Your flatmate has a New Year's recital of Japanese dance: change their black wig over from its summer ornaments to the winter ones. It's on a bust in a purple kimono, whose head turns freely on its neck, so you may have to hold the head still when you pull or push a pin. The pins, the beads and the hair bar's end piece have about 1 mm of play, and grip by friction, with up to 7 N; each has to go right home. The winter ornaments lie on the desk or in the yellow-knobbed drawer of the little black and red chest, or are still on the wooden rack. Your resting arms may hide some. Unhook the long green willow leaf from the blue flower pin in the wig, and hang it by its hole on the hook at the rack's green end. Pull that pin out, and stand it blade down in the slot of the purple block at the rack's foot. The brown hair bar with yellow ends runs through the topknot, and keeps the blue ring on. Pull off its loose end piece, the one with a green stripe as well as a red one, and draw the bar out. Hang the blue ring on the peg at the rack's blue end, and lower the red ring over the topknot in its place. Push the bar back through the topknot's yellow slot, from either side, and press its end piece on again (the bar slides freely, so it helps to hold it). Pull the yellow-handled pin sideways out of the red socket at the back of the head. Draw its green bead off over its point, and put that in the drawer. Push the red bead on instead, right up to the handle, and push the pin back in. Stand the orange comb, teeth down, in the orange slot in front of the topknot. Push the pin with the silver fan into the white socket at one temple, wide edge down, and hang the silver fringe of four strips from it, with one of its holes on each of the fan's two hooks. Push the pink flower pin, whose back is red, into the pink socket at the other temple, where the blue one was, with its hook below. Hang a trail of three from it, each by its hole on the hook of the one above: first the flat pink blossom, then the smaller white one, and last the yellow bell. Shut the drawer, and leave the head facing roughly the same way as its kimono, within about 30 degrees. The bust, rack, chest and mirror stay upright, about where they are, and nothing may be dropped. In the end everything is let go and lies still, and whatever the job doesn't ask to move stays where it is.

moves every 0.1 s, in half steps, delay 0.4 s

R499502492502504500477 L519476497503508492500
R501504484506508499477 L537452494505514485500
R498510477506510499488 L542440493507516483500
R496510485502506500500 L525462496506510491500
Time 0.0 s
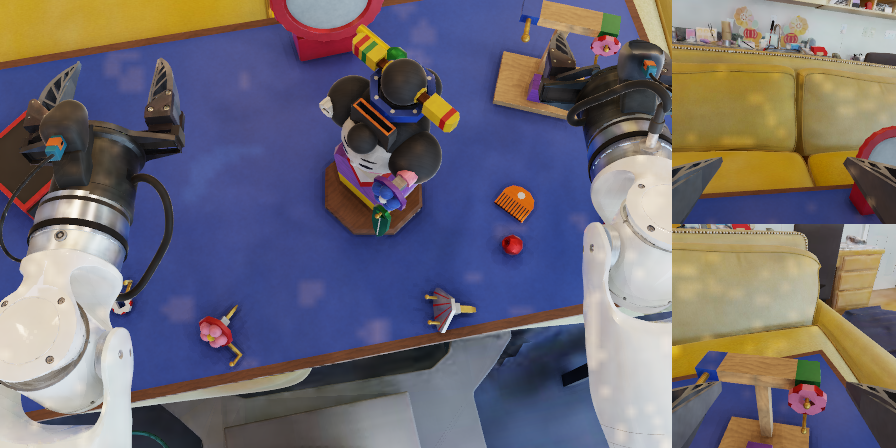C570 R572667365508536593600500491081e568654218 L446651346500517598599489502081e448651195

R504516490504508499481 L523464496504508490494
R516522490511516498481 L537452494505514485494
R515538484510518500490 L544436493507516481500
R508526491506512501500 L523462496504510488500
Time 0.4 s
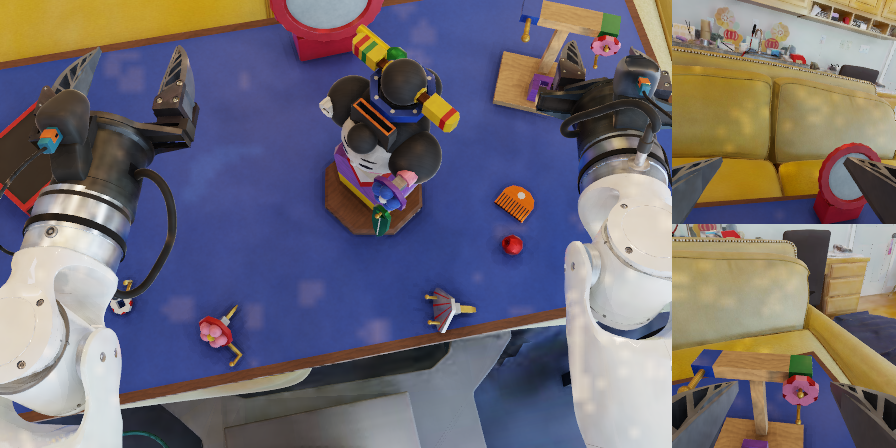C570 R572668362514532594599500486059e565653215 L453643345510514599598480493081e448651196

R501514496 L525460496506510491500
L537450494507514485500
L544438493507516483500
L523464496504508490500
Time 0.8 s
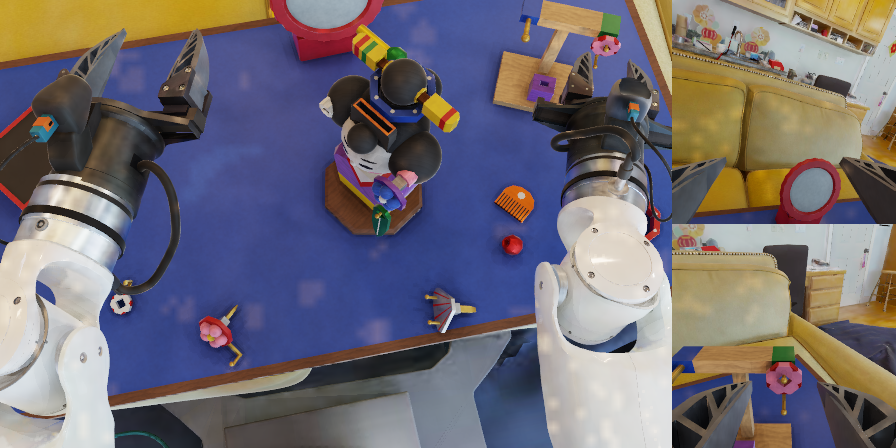C570 R575672360524525594597500476041e561652212 L460634344521509597594470483075e448652197

L523462496506508489493
L537450494505514483493
L544438491507518483500
L525460496506510491500
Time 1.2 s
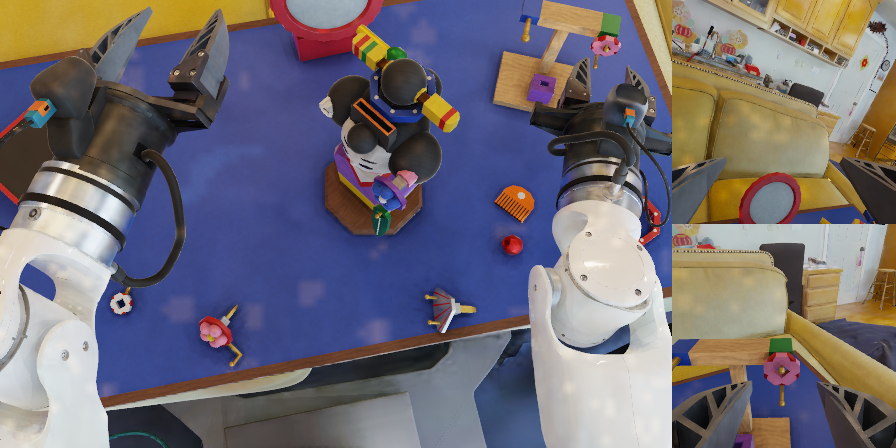C570 R575673360525525594597501475041e560652212 L467625343530504595588462473075e449653200

L529468495500510488495
L546460489497518483495
L544456489501518484500e496506526
L533502487487514492494e479500515
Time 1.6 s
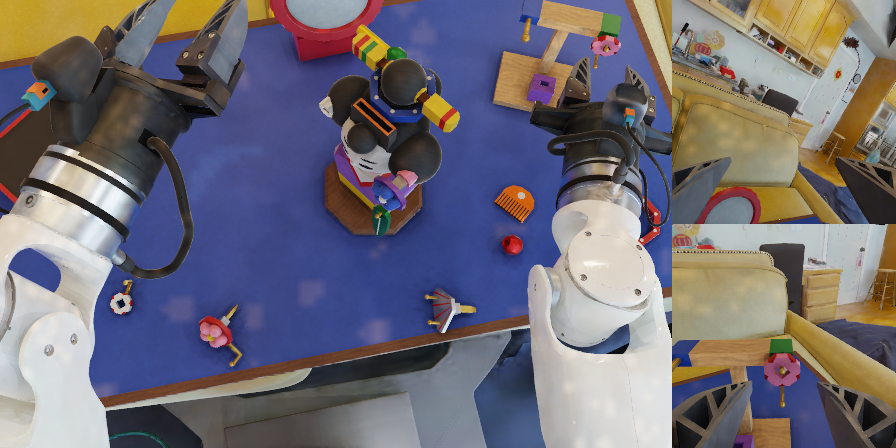C570 R575672360525525594597501474041e560652212 L474615341539497592581454464069e451655204

L533546483472516499494
L519560485471510505492
L502562490472504510495e475496506
L499550494478502509500e461492504
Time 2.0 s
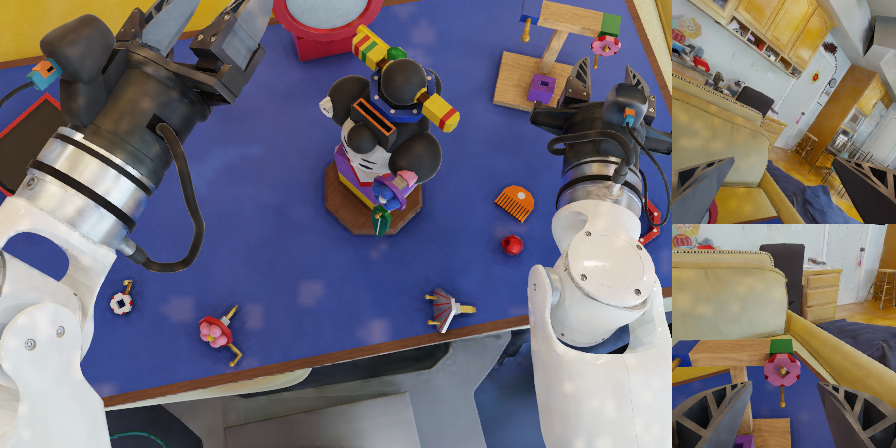C570 R575672360525525594597501474041e560652212 L482610339549495587571444457064e452656209

L497554493478500511495
L495566491474498512495
L497548493480498509500e461490502
L489550492480496511500e457488501
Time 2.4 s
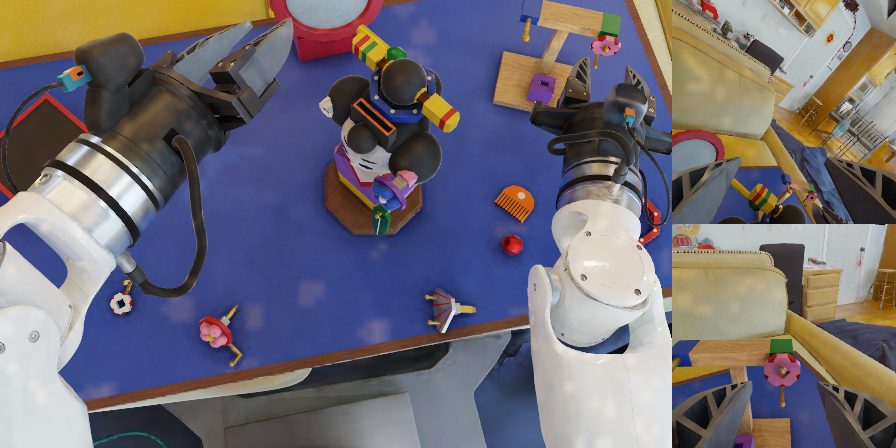C570 R575672360525525594597501474041e560652212 L486622336554515583571439465055e448656211

L479562492476492512500
L483548493480492509500
L477542494482490509494e463488504
L465550492478486513494e447480503
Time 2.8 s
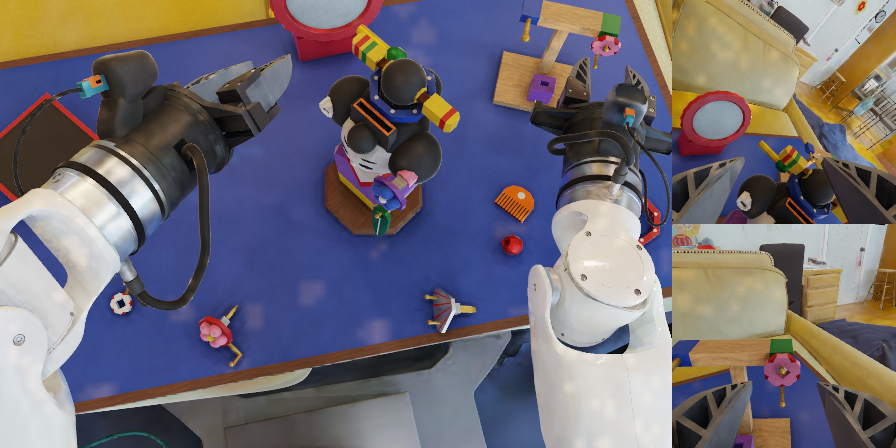C570 R575672360525525594597501474041e560652212 L484634335551532580576439477051e442654211

L469542493482488511500
L466534494486486510500
L452542494484480513500e455480505
L466530496488484510500e440472504
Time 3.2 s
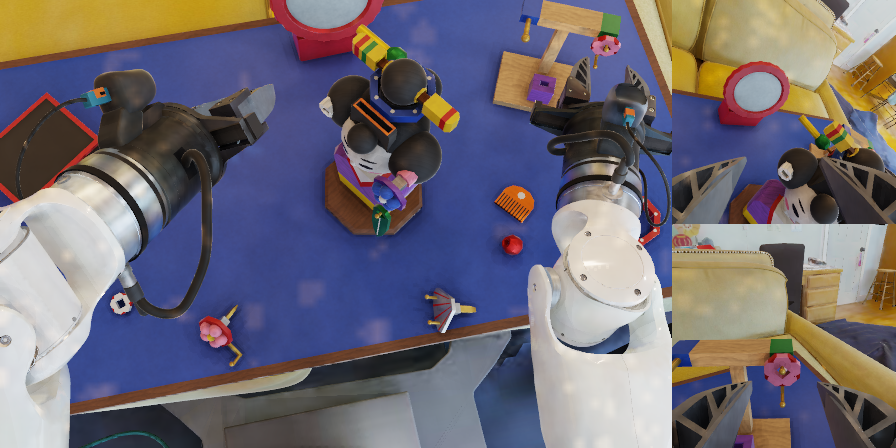C570 R575672360525525594597501474041e560652212 L479645333541549577581442493047e437653212

L464530494488484510495
L451538492484478513495
L464526496488484510500e474486512
L468526497490484509500e469484513
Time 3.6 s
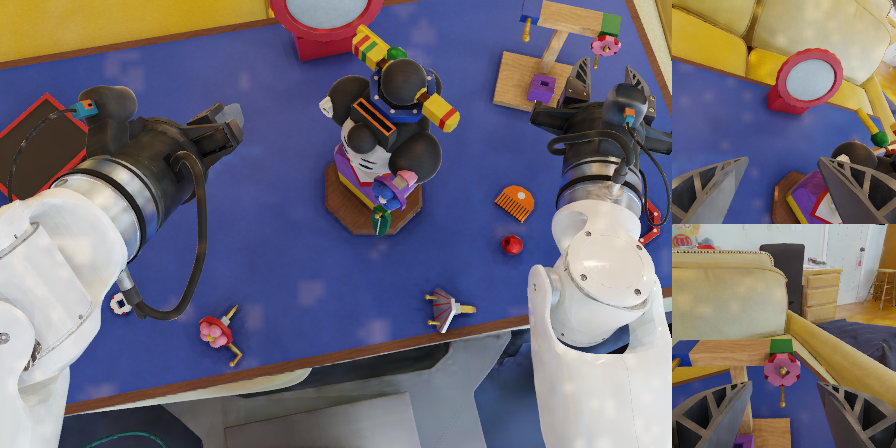C570 R575672360525525594597501474041e560652212 L470654332527561575586449510046e430650214

L448540493486478514500
L463532494488484510500
L464530496489484508495
L450538496484478512495e485492530
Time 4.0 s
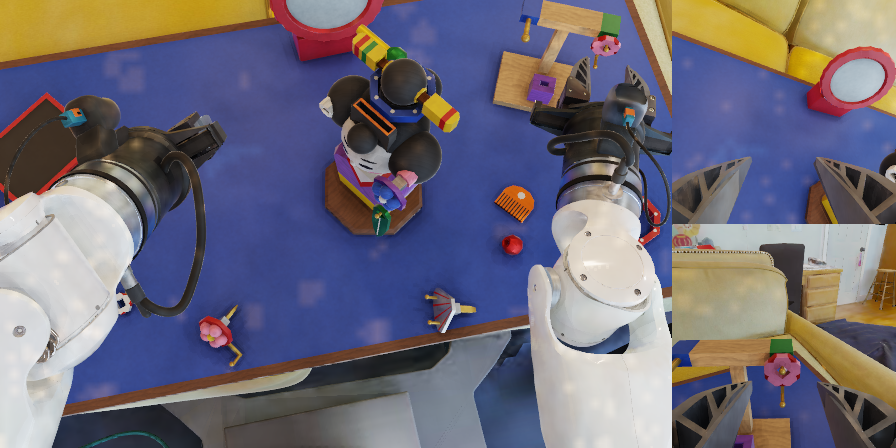C570 R575672360525525594597501474041e560652212 L461660331512569571587458526042e425647216

L462530498486482510500e475486528
L472522497490488509500
L472524495491488507500
L466526496490486509500
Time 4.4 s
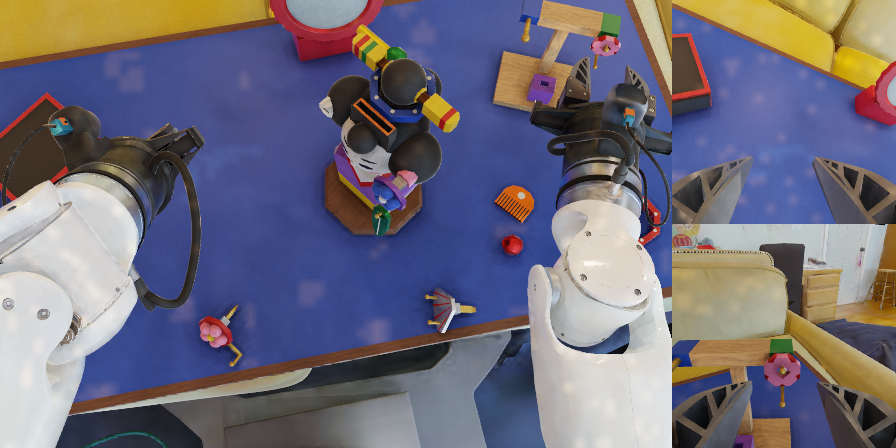C570 R575672360525525594597501474041e560652212 L452667330496576565585468543039e423647219

L464524496490486511500
L464526494488486510500
L463526494488488510500
L463526494488488510495
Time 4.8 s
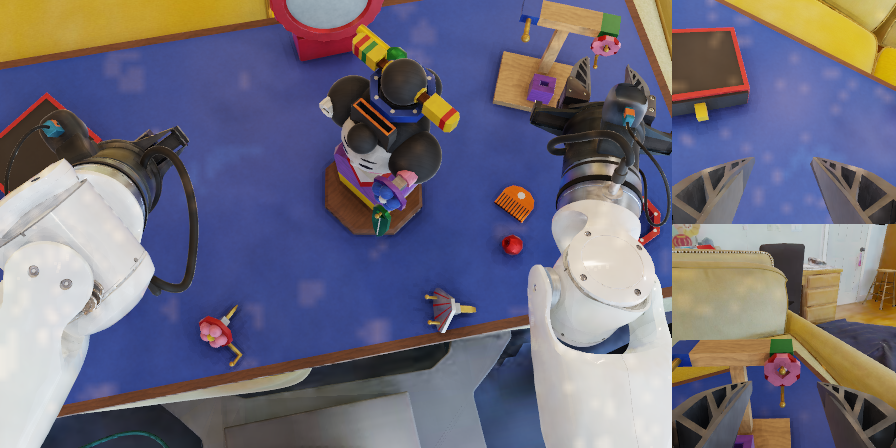C570 R575672360525525594597501474041e560652212 L445672329485580558581476554037e418642225

L464528494488486510495
L476516498495492507500
L478514496495494505500
L478516496493492505500
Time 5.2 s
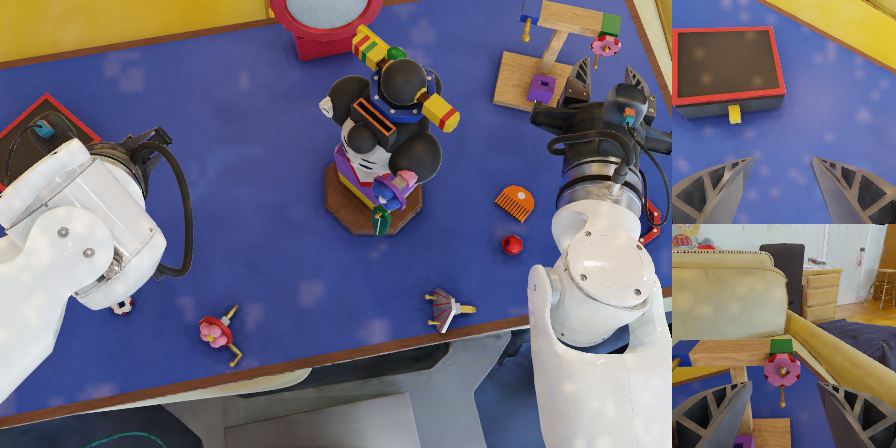C570 R575672360525525594597501474041e560652212 L438677328475583549576485564036e404627234

L476516496493490507500e491462531
L484510497495494505500
L486508498495496503500
L486508498497496504500
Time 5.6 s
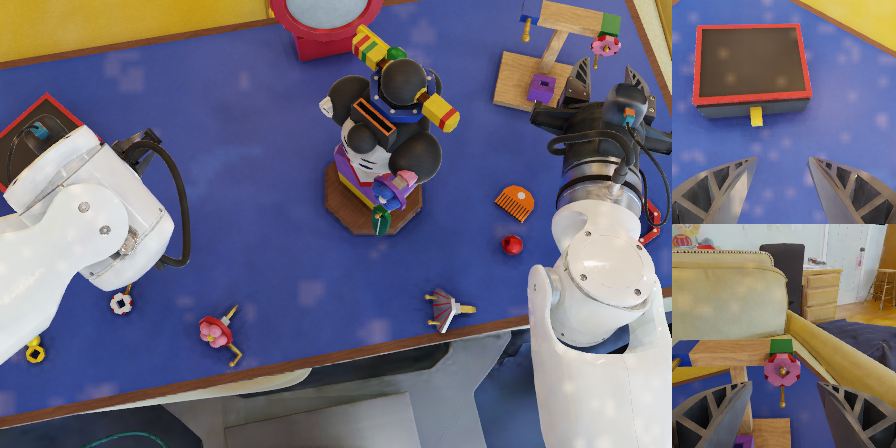C570 R575672360525525594597501474041e560652212 L433681328468584543571492569033e400618241

L484508497497496504500
L484510497495494503500
L484508497495494503500e499478520
L490506498497496504500
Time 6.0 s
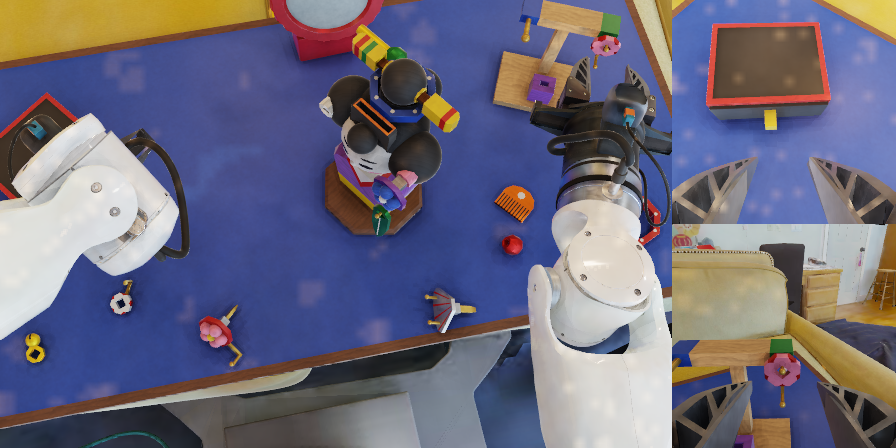C570 R575672360525525594597501474041e560652212 L430683327464585539568496573033e399613246

L496504499
hold
hold
hold
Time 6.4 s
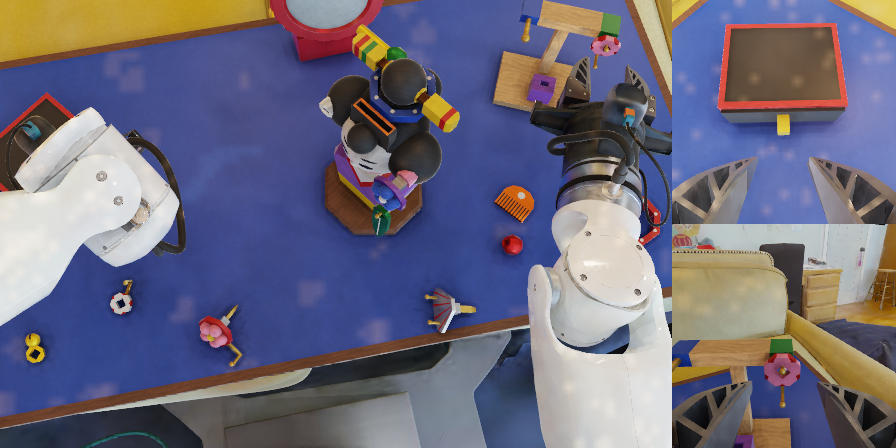C570 R575672360525525594597501474041e560652212 L427685327461585535566499575033e399610248

R503506517500498498500 L490518511497500495500
R509512534 L481534519491498490500
R513510535 L474540522489498490500
R508506526 L478536521491498490500
R505504517 L486526512495498493500
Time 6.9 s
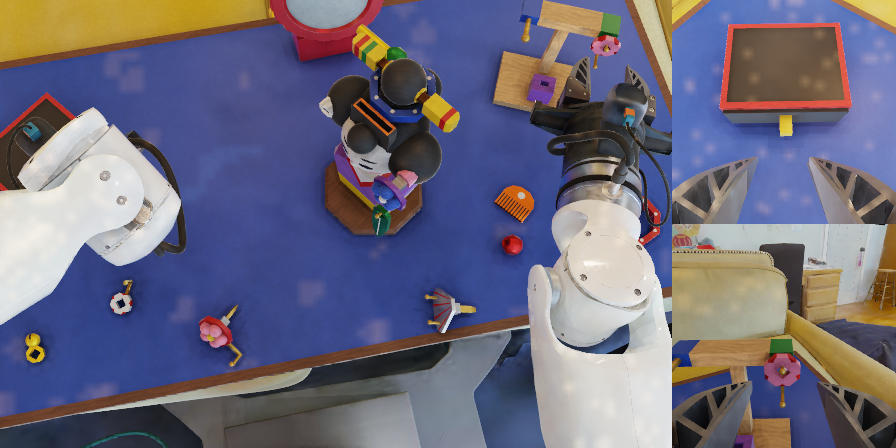C570 R575673360524525594597500475041e560652213 L427686327461585534566500575033e399610249

R506504515 L488520510497498495494e498488510
R506504515 L492520509497500495494e500486512
R504504513 L489518508
R505502509 L493516503
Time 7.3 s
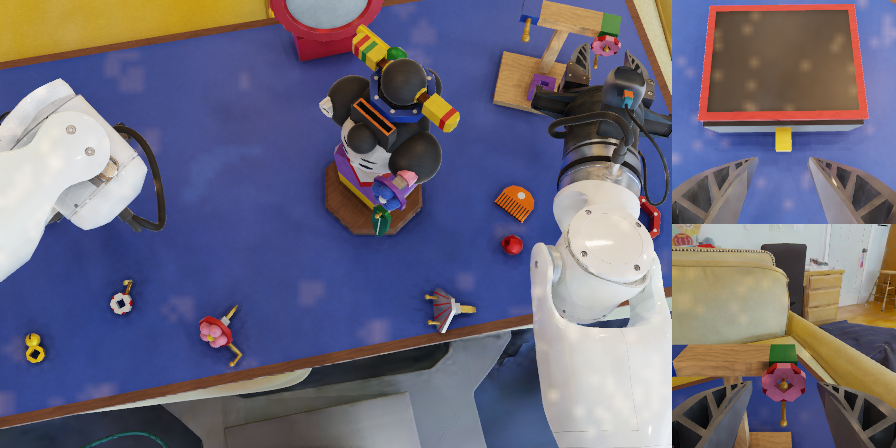C570 R576674366524524594597500475041e561654218 L423693331466590529565500576033e399610250

R503502505500498500460 L495514503498500500493
R502500502500498500460 L496516501498500500493
R502500500500500500471 L498516502
R502500500500500500471 L498516502
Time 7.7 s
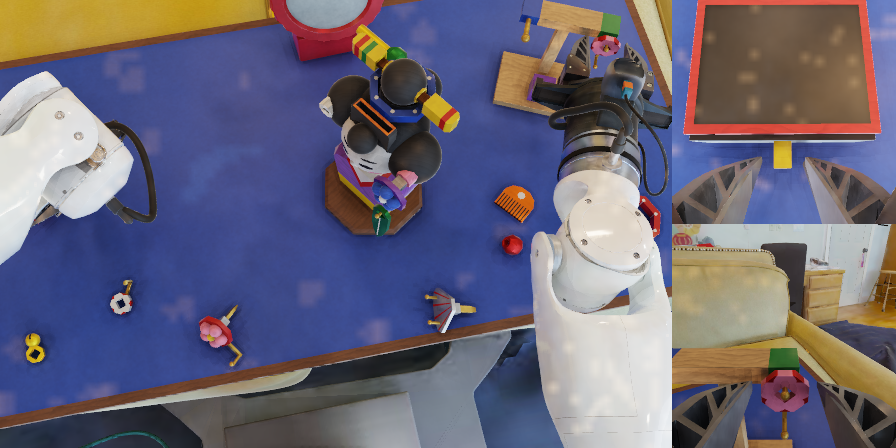C570 R577675369524524594597500475041e561655221 L421696333468591527565500576028e399609251

R502500500500500500471 L498510502e499490508
L498506500500500500479e499488506
L498500500500500500479
L498502498500500500489
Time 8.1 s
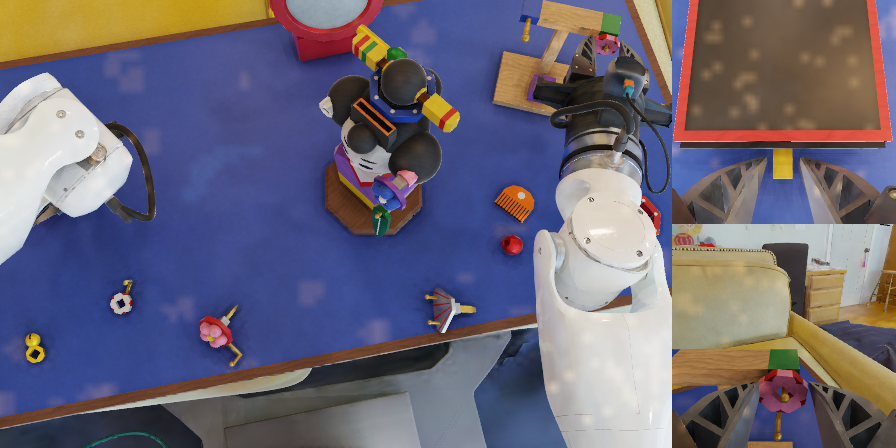C570 R577675369523524594597500476030e562655221 L420699334468591527564500577021e400610252

L498502498500500500489
L498502500500500500489
hold
hold
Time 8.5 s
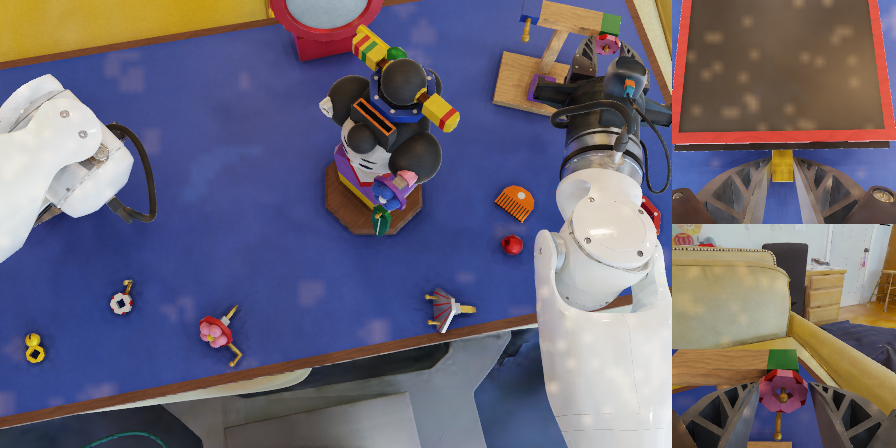C570 R577675369523524594597500476030e562655221 L420700334469591527565500576012e400609253

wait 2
R500494500 L510502489
R500490500 L522502479
R500490500 L531502473
R499494496 L531502471
R498498488 L531502471
R495502479 L531502473
R490502464 L531502473
R485498453 L531502471e501490508
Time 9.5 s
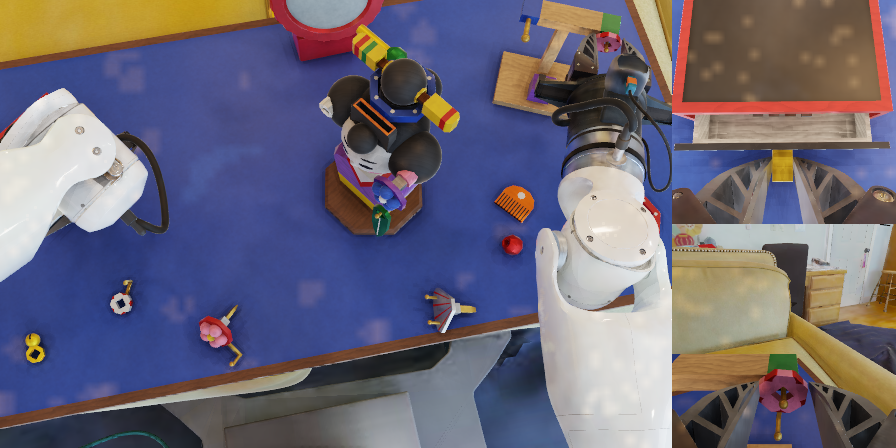C570 R577674369523524594597500476030e562655221 L424700330468591527564499577012e400609252

R477500441502490486490 L531502473e500488510
R472500437506482475490 L528502476
R470508436505480472490 L524502480
R467506442505478470490 L521502481
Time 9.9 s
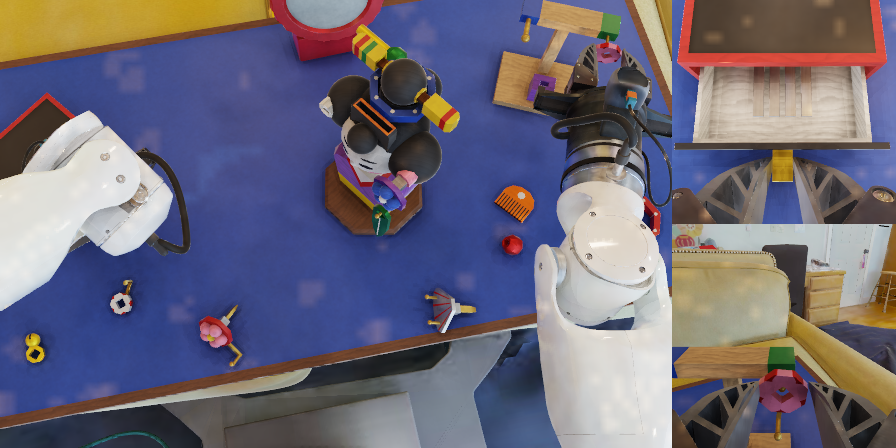C570 R576674364523524594597500476030e562653216 L430700325468591527564499577012e400609252

R467504444505478470490 L514502488
R469506442505478470490 L509502493e500486510
R469506442507478471490 L505502495e500482512
R469508442505478470490 L505502497
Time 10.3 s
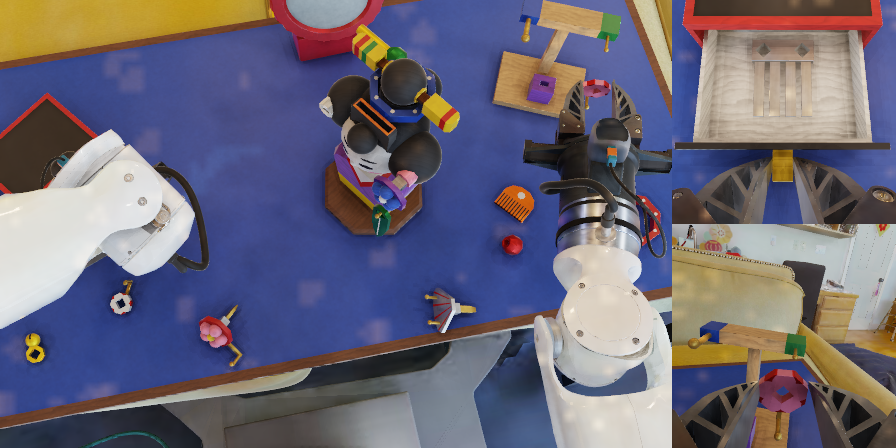C570 R571673352515516598598484487030e568647203 L434700322468591527564499577012e400608253

R469510440505480470490 L505502497
R471506441507480471490 L505502497
R469508442505478470490
R471506442505478468490 Le500482510
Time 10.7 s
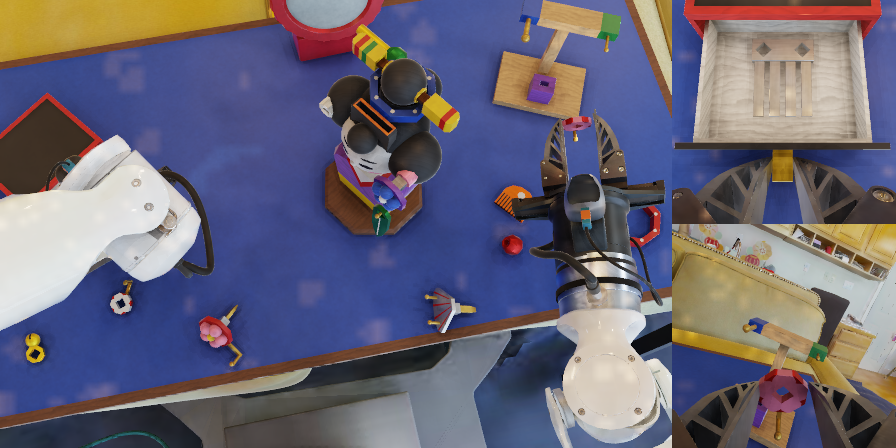C570 R564673341502508600593462502029e577639195 L435700321468591527564499577012e400606254

R471506442505478470490 Le500480512
R471508442505480470490
R470508446507480471490
R470508450507478471490
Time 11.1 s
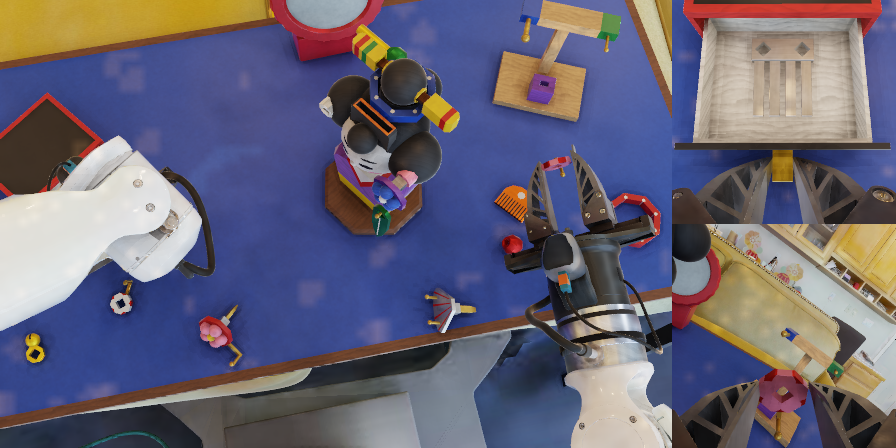C570 R558673329487504599580442513029e584631189 L436700320469591527564500577012e400606255

R467510454505478470490
R467512456505480470490 Le500480510
R464512462507480471490 Le500478512
R461512463507478471490
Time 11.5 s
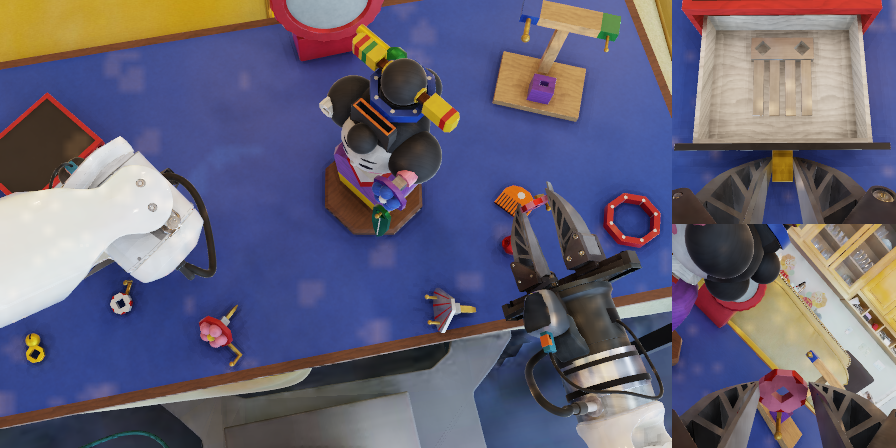C570 R551674318473503596563425520029e589624186 L436700320469591527565500576012e400604256

R461516467507478471490
R459516469507480471490
R458518473507480471490
R455518476507478471490
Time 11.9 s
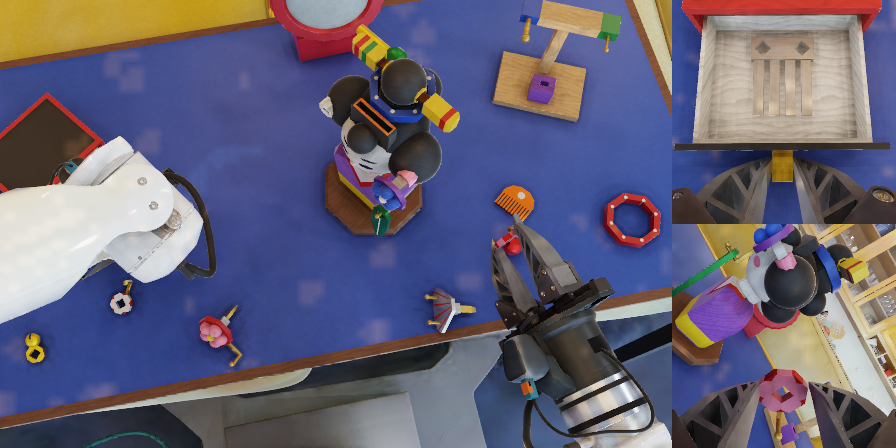C570 R544676310459506591540412524029e593620186 L436700320469591527565500576012e400602257

R455518480507478471490 Le502482511
R452516482507478471490 Le502480512
R452518484507478471490
R452518484509478473490
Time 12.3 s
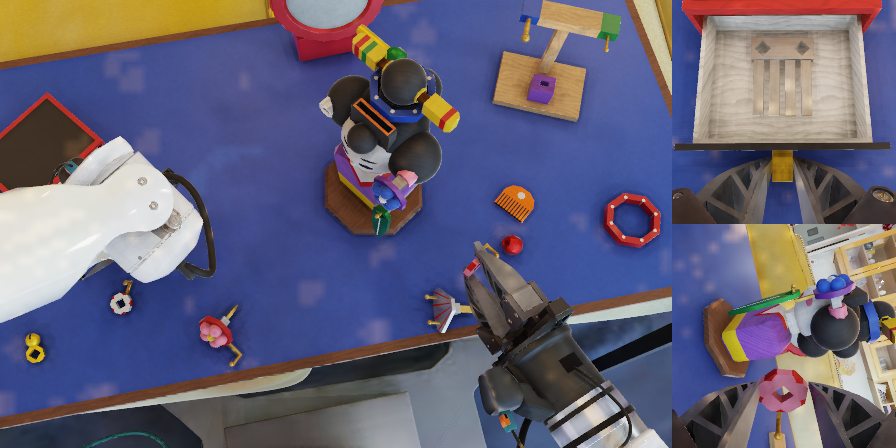C570 R535680304447513584515404524029e597618187 L436700320469591527565500576012e400602257

R452516486509478473490
R452516486507478471490
R455512491509478471490
R457512493509478473490 Le502484511
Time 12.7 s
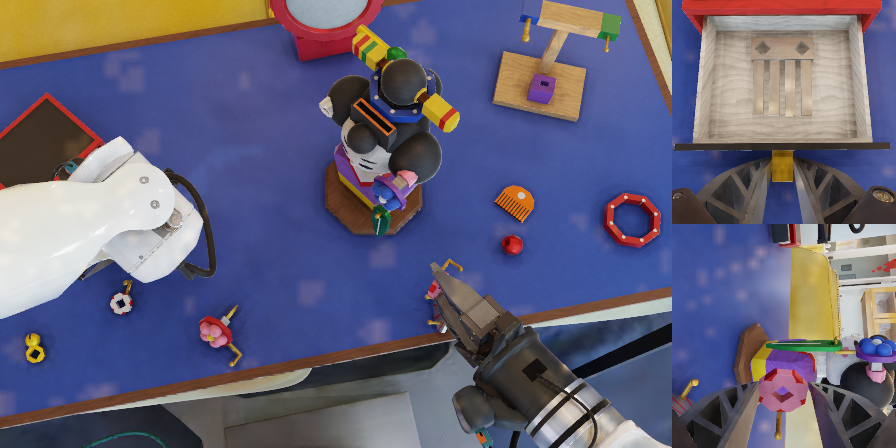C570 R526685300438522575489403519029e600619190 L436700320469591527565500576012e400600259

R458510497507480473490 Le502482511
R456508499507478471490
R457506501509478471490
R461504506509478473490
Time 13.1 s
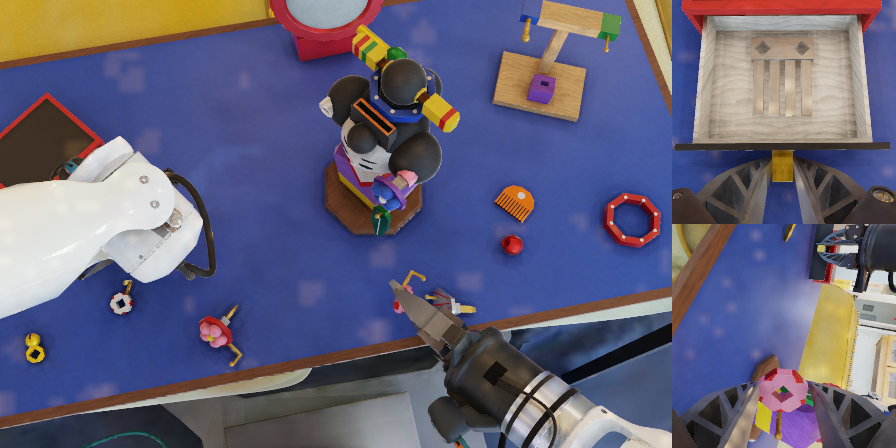C570 R517689298433533566465407510029e603621195 L436700320469591527565500576012e401599259

R461504506509478473490
R462502510509478473490
R462502510509478473490
R463500514511478471490 Le503484509
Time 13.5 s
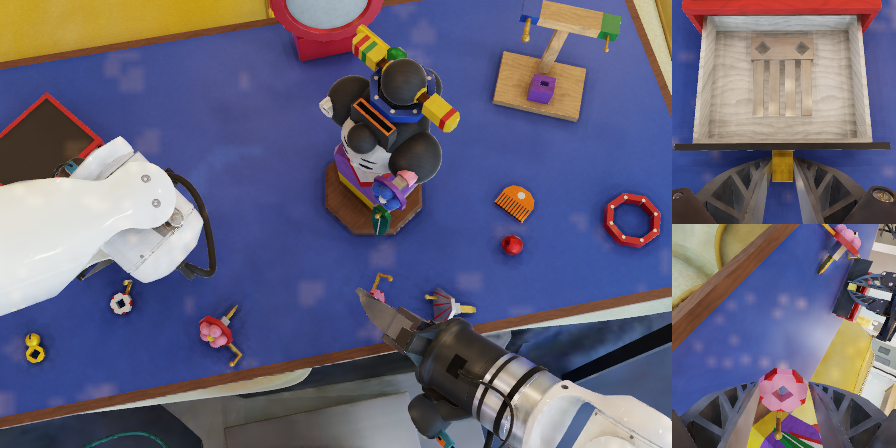C570 R509693298432546557444417499029e605625201 L436700320469591527565500576012e401598260

R463500514509478471490 Le503484509
R463496518509478473490
R464496520509478473490
R464496520509478473490
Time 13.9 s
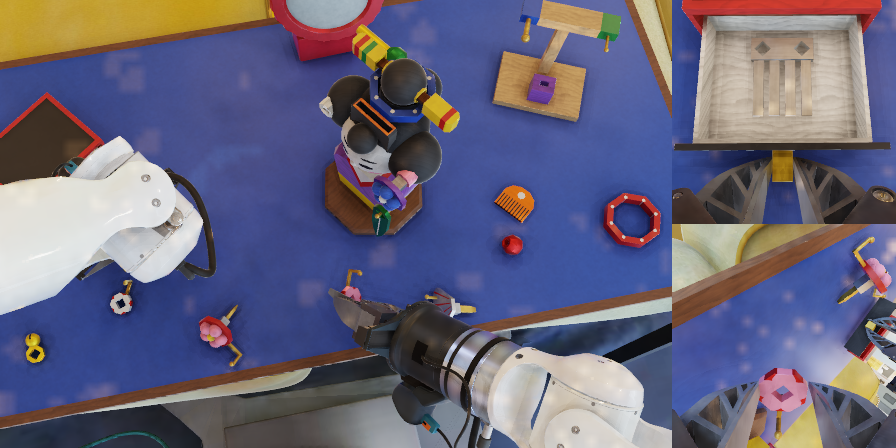C570 R503695299435558549428432484029e604633209 L436700320469591527565500576012e401597260

R464496520509478473490
R466498521509478473490
R466498523509480473490
R466500521509480471490e458530582 Le503486507
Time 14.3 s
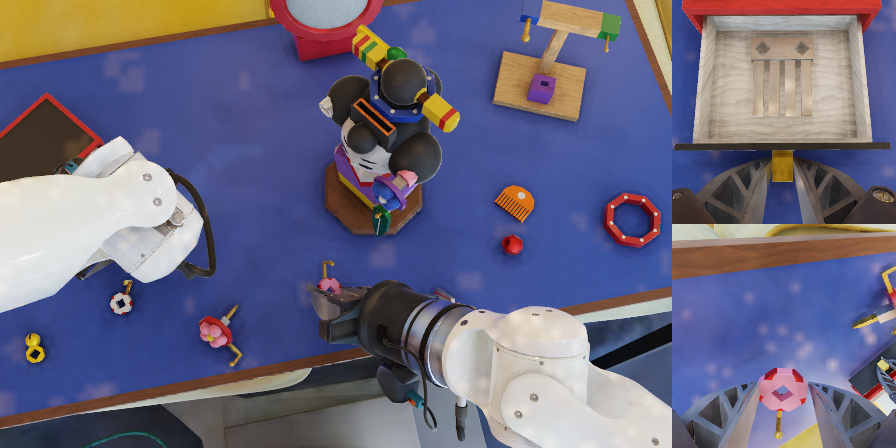C570 R496696303442569542419451468029e599642219 L436700320469591527565500576012e401596261

R465500518509478473490e461522589 Le503486509
R468502521509476471490
R466502519507478471490
R466502519509478471490e473488625
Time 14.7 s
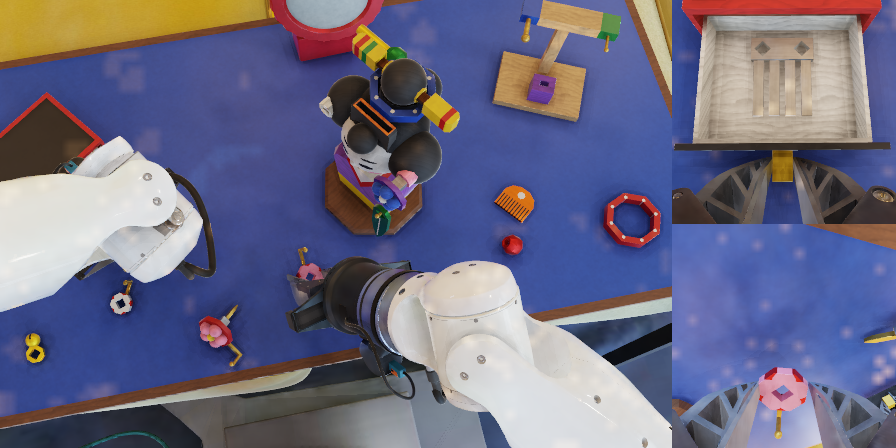C570 R491697307452579538416471453029e588651231 L436700320469591527565500576012e401595261

R479502515507486483490e491484590
R491512507503492492490
R496522499501496496490
R496520499501496496490e508484536
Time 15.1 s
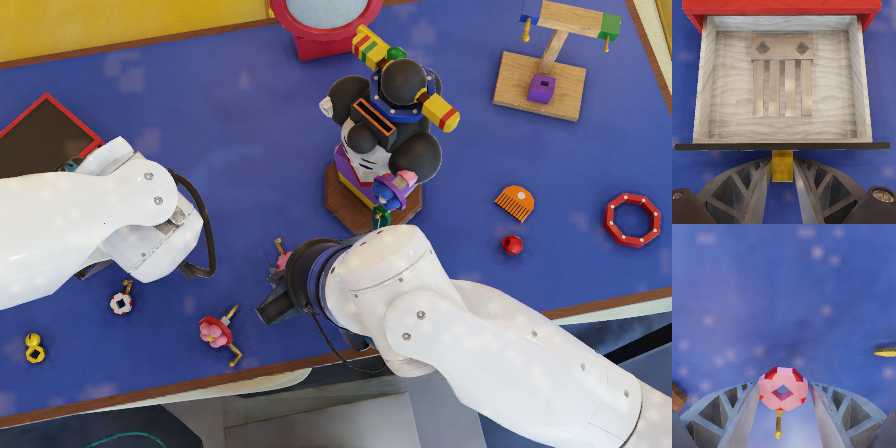C570 R485698311464586535421492439029e581653250 L436700320469591527565500576012e402594262

R496516499e511480544
R497514504
R496514497500498498490 Le503488507
R498514498e507484532 Le503488507
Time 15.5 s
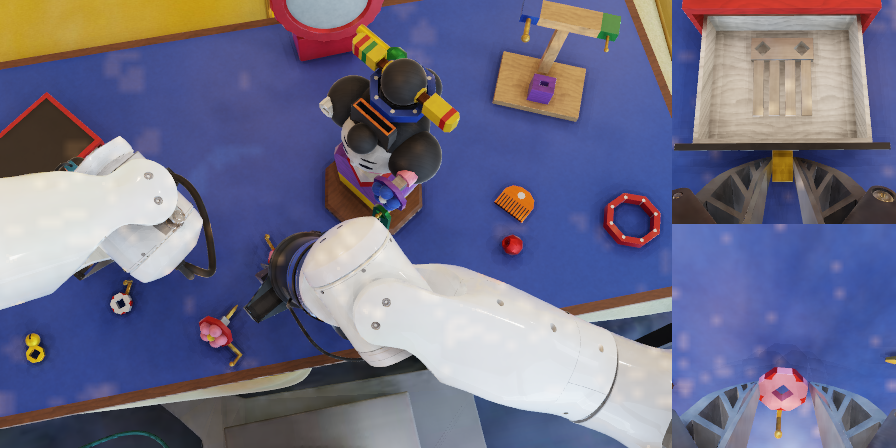C570 R483700312468588535424498435029e580651261 L436700320469591527565500576012e402594262

R496512497e510478540
R502508502
R500506498
R503506496e502494511
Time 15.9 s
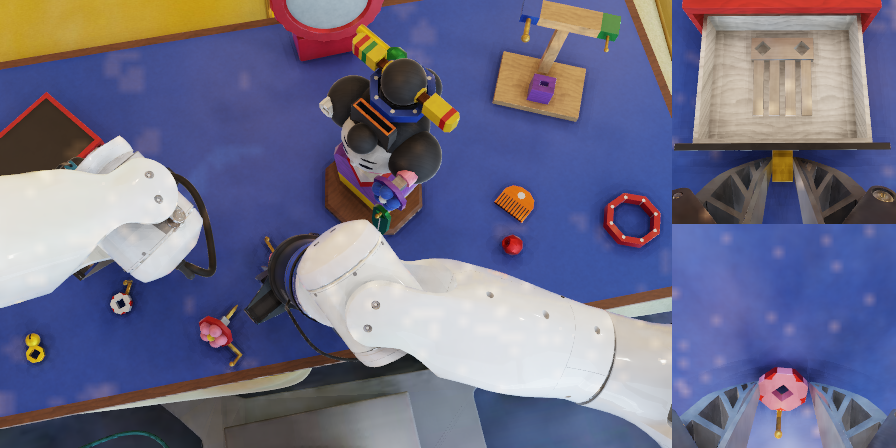C570 R482703312469588535424500435029e582649267 L436700320469591527564500576012e402593263

R503506496e503494509
R503506496
R503506496
R503506496
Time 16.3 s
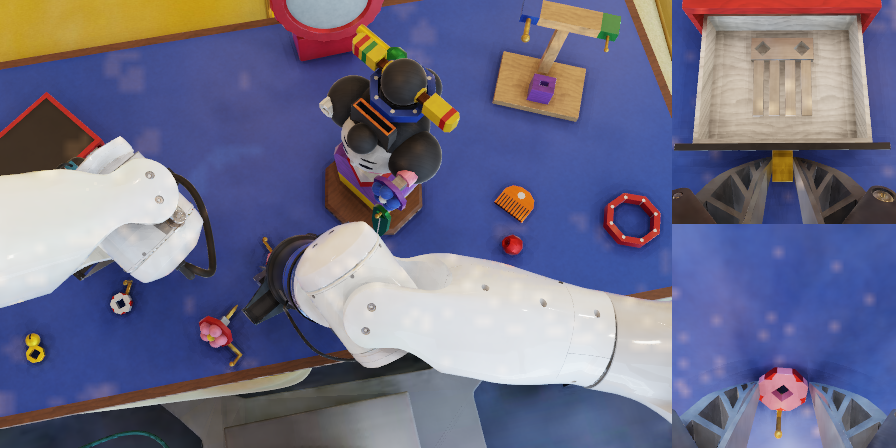C570 R482704313468588536425500434029e583646271 L436700320469591527565500576012e402593263

R503506496
R503506496
R503506496
R503506496
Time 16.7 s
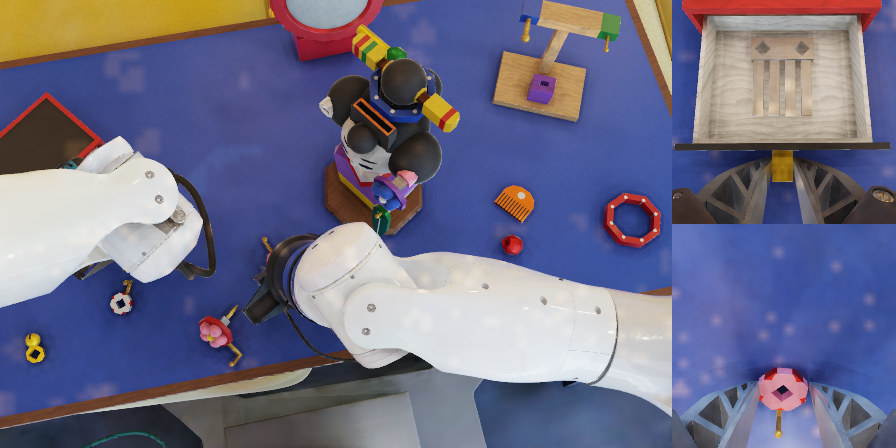C570 R482704313468588536425500434029e583645272 L436700320469591527565500576012e402592263

R503504496
R503504496
R503504496
R503504496498500498514
R503504496498500498511
R500504498500500500508
R496496499
R496496499
hold
R501486496 L500500500500500500519
R508474491 L500500500500500500519
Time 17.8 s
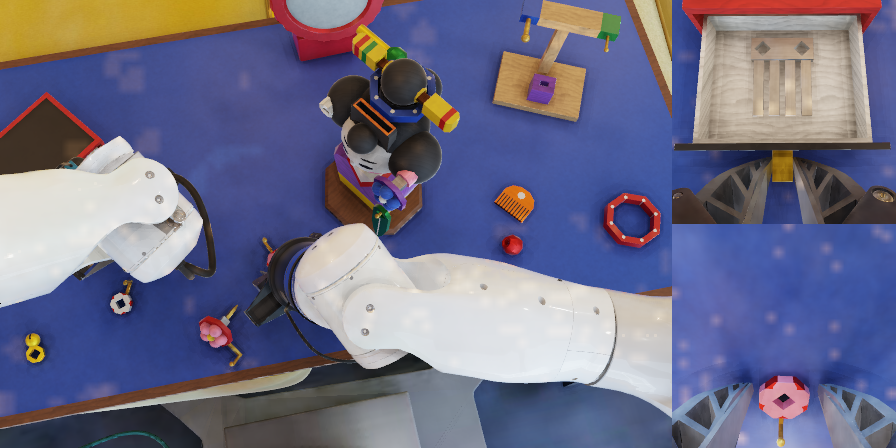C570 R482705313469588536425500434039e583645272 L436700320469591527565500576012e402592263

R513456484496500501500e518480523 L500498500500500500514
R516444478491502503500e521470534
R509432481483506507500 L504486499
R504434474472510512500 L509476495
